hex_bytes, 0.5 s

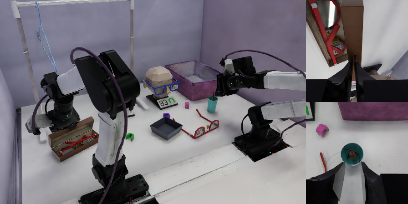R 321 487 965, -37 47 80, 91 0 42, 24. L -312 502 706, -32 89 32, -63 -45 63, 5. Camera 610, 0 49 87, 100 -1 0

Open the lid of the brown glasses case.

800800800800800800BE48018D5825A707FF7F3FDA
